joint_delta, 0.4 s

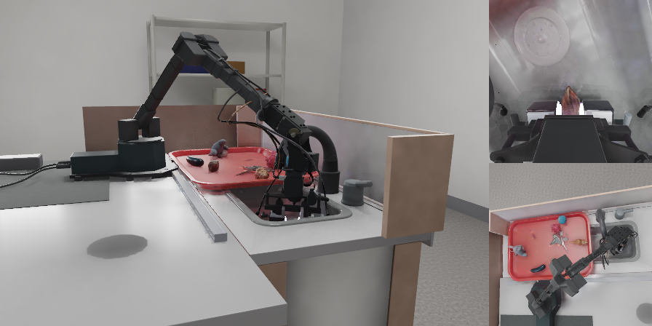R joints -53 44 -12 -5 59 -118, 243 -342 -34, -3 -2 -100, 92 -39 -2, 20. Camera -30 -948 221, 28 94 -20, 96 -29 1

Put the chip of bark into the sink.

R503517495499484499513
